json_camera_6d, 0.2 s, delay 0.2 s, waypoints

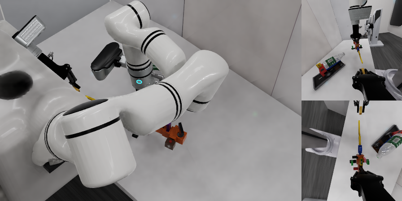R 2 47 1099, 14 65 75, 47 -71 53, 8. L -220 -32 1204, 75 63 19, -51 74 -43, 10. Camera 1012, 0 -66 -75
{"right": {"position": [0.002, 0.047, 1.099], "rotation": [-0.871, -0.273, 0.408, 0.469, -0.708, 0.528], "gripper": 0.008}, "left": {"position": [-0.220, -0.032, 1.204], "rotation": [0.416, -0.227, -0.880, -0.513, 0.741, -0.434], "gripper": 0.010}}

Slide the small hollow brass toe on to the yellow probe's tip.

{"right": {"position": [0.001, 0.047, 1.099], "rotation": [-0.871, -0.274, 0.409, 0.470, -0.708, 0.527], "gripper": 0.000}, "left": {"position": [-0.207, -0.021, 1.191], "rotation": [0.443, -0.323, -0.836, -0.470, 0.710, -0.524], "gripper": 0.000}}
